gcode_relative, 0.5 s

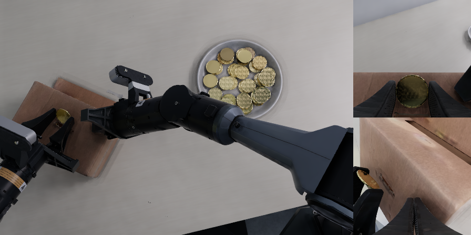R 294 137 116, 14 75 -64, -13 -63 -77, 0. L 317 203 137, 71 -55 -44, -60 -80 1, 32. Camera 144 7 769, 20 -4 -98, -20 -98 0

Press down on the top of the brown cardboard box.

T2 G91 G1 X-3.9 Y1.4 Z-15.8 A0.5 B0.0 C0.5 S29.4
